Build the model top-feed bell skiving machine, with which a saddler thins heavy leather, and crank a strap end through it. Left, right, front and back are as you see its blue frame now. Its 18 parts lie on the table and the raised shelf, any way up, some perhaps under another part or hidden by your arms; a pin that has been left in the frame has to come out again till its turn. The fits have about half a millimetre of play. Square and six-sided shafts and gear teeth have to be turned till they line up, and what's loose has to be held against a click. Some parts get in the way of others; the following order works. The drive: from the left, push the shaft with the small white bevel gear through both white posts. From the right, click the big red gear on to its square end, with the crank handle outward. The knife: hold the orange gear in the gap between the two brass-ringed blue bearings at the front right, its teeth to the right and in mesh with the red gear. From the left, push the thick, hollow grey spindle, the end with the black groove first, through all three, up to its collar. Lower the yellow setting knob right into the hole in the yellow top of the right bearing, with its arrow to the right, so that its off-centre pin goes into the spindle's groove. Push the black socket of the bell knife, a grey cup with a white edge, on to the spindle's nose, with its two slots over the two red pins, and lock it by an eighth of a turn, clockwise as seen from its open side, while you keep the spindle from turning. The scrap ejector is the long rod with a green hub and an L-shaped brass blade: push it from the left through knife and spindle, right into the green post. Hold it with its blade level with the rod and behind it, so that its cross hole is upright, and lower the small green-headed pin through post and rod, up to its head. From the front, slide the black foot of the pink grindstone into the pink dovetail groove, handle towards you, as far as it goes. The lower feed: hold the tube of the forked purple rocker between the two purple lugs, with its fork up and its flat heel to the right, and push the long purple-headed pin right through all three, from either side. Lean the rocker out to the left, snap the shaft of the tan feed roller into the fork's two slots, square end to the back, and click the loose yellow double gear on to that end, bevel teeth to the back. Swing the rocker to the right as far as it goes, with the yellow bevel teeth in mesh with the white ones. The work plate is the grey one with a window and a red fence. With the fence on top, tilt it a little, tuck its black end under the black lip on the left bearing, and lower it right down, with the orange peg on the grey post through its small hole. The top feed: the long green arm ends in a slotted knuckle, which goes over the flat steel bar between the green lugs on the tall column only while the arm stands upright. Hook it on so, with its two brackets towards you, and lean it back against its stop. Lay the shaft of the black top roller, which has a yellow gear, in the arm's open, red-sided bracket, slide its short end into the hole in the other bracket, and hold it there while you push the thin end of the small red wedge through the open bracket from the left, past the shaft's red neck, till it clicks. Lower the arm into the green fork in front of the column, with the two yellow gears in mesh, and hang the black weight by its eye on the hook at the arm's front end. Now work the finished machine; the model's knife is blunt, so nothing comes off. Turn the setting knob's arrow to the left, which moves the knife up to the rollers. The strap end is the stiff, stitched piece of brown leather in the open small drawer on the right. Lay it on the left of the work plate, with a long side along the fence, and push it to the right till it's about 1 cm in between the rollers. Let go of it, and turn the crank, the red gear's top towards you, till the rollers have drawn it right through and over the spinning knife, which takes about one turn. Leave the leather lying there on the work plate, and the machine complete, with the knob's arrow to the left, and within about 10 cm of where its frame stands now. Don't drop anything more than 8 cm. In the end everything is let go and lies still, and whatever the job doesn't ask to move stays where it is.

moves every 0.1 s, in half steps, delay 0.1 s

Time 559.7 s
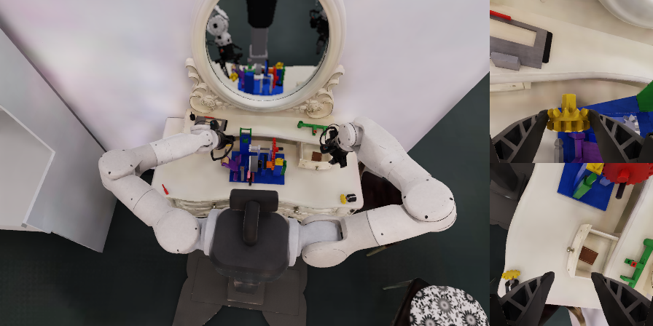C562 R588756394491598520477479595046e614667310 L481781426534581548593466491045e402702350

L498504500
hold
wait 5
L498506496502502500490
L498512494
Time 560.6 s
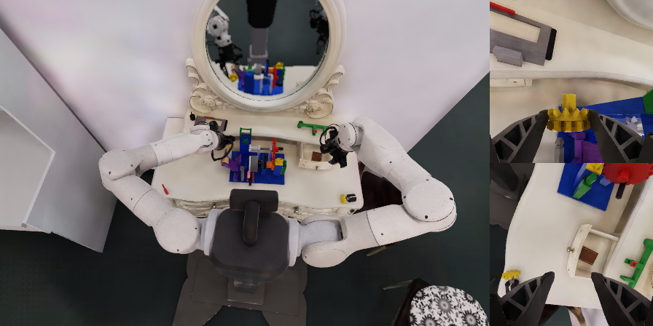C562 R588756394491598520477479595046e614667310 L481781426534581548593464493045e402703350

L495516492
L497514492
L496512494
L498512494500502502490
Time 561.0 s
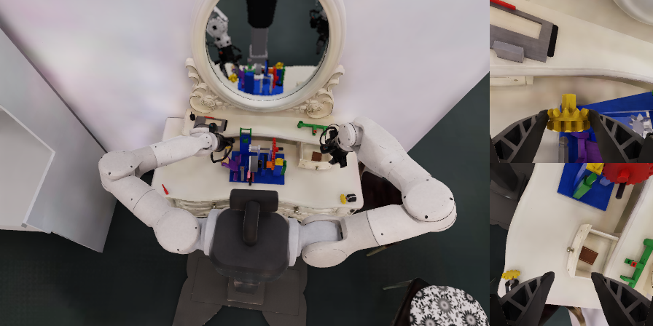C562 R588756394491598520477479595046e614667310 L480784425534581548593465493045e401704349

L498510494
L498510494
L498508494
L498506496
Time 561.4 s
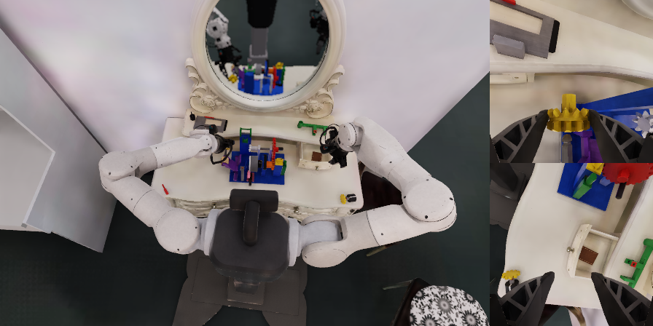C562 R588756394491598520477479595046e614667310 L480786425534581548593465493045e401704349

hold
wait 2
L500502496
L500502494
L500502494
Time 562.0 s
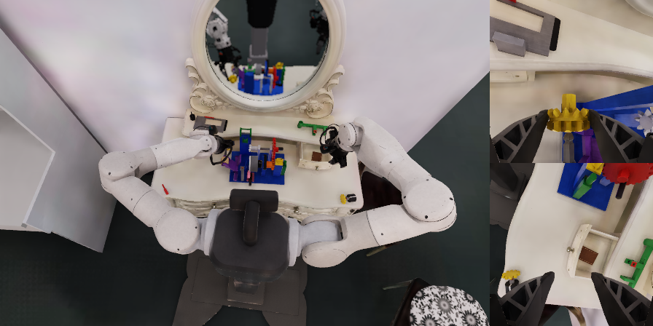C562 R588756394491598520477479595046e614667310 L480786424534581548593465492045e401704349

L500502494
L500502494
L498502494
L497500492
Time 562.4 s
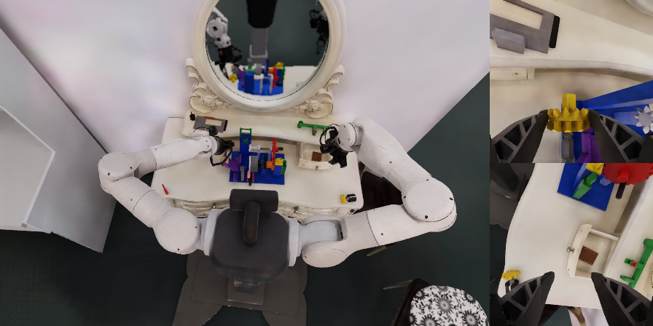C562 R588756394491598520477479595046e614667310 L480786423534581548593465492045e401704348

L497500492
L500500494
L499502492
L499502490
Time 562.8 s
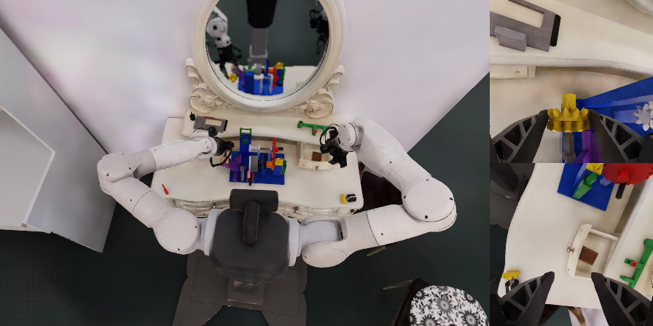C562 R588756394491598520477479595046e614667310 L479786422534581549593465492045e400704347

L499502488
L499502486
L499502486
L499502488
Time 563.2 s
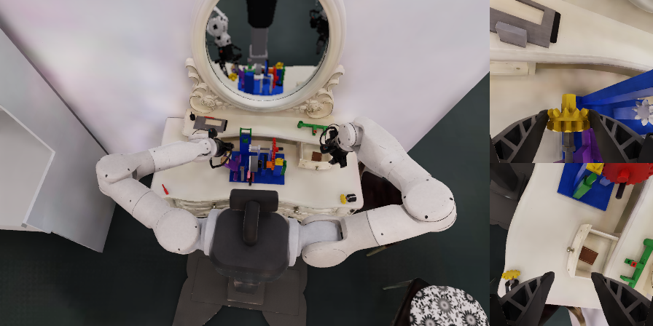C562 R588756394491598520477479595046e614667310 L479786420534581548593465492045e399705347

L499502488
L499502488
L499502488
L499502490
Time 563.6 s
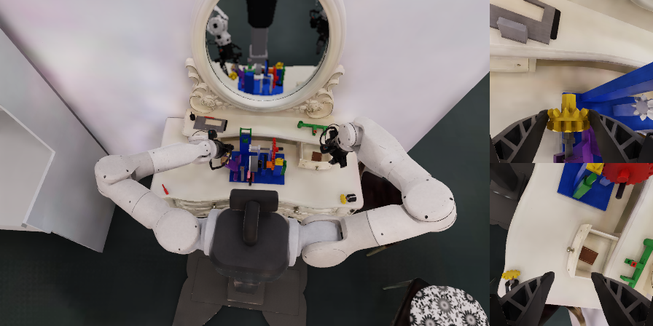C562 R588756394491598520477479595046e614667310 L479786419534581548593465492045e399705346

L499502490
L499502490
L499502492
L501502492
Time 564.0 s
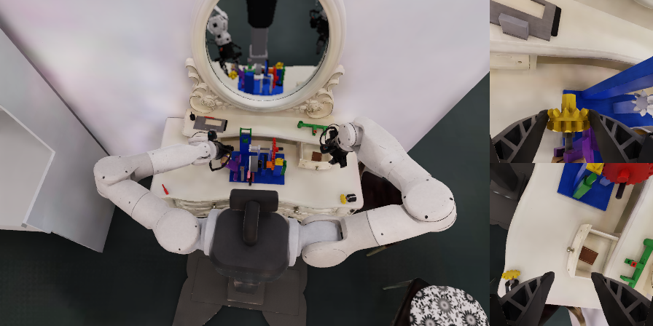C562 R588756394491598520477479595046e614667310 L479786417534581548593465492045e398705345

L499502492
L500502494
L500502496
L500502496
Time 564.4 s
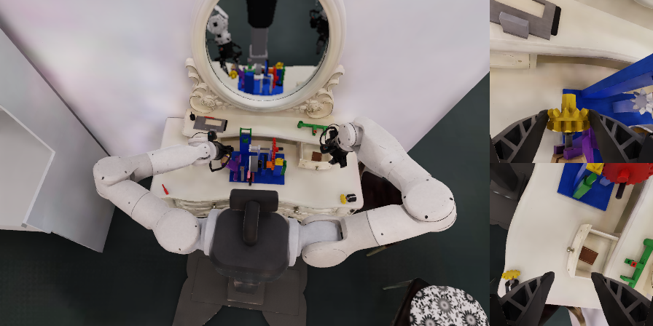C562 R588756394491598520477479595046e614667310 L479786417534581549593465492045e398705345

L500502496
L502502496
L502502496
L500502496
